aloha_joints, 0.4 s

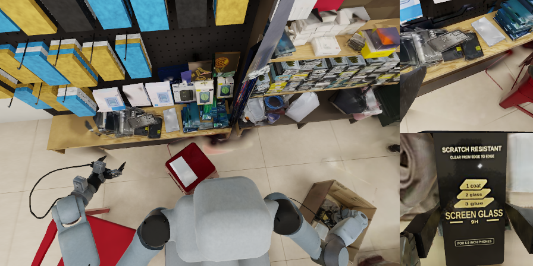R joints -104 51 76 48 141 -24 54, -98 -743 51, 1 -4 -100, -71 70 -3, 70. L joints 136 -51 -111 -122 -51 32 51, 305 458 522, 75 -30 -59, -39 -92 -3, 101. Camera 52 55 1445, 35 -2 -94, -10 -100 -1
[2.365, -0.886, -1.944, -2.121, -0.893, 0.564, 0.886, 1.00, -1.823, 0.884, 1.318, 0.834, 2.468, -0.422, 0.940, 0.69]

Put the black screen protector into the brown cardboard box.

[2.365, -0.886, -1.944, -2.121, -0.893, 0.564, 0.886, 1.00, -1.797, 0.875, 1.293, 0.794, 2.451, -0.432, 0.919, 1.00]
